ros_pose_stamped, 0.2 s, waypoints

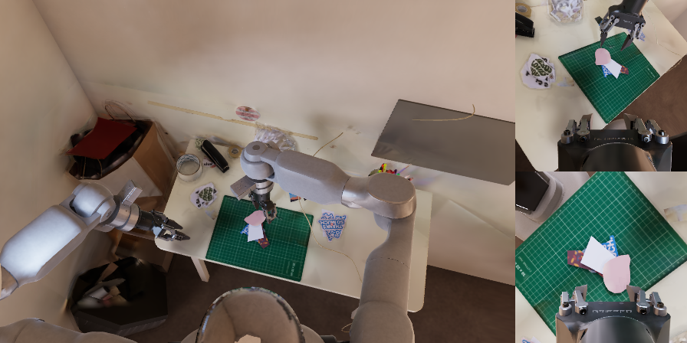R 459 -51 46, -14 -4 -99, 83 55 -14, 62. L 383 183 135, -1 -64 -77, -76 -49 42, 49. Camera -31 -2 1362, 44 -3 -90, -4 -100 1
right_pose: {position: {x: 0.4589, y: -0.0511, z: 0.0456}, orientation: {x: -0.473, y: -0.878, z: 0.053, w: 0.051}}
right_gripper: {position: 0.0624}
left_pose: {position: {x: 0.3829, y: 0.1826, z: 0.1348}, orientation: {x: 0.853, y: -0.397, z: 0.141, w: 0.309}}
left_gripper: {position: 0.0492}

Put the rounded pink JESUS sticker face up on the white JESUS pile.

right_pose: {position: {x: 0.4598, y: -0.0414, z: 0.0443}, orientation: {x: -0.464, y: -0.882, z: 0.055, w: 0.053}}
right_gripper: {position: 0.0628}
left_pose: {position: {x: 0.3828, y: 0.1828, z: 0.1346}, orientation: {x: 0.853, y: -0.397, z: 0.141, w: 0.310}}
left_gripper: {position: 0.0504}
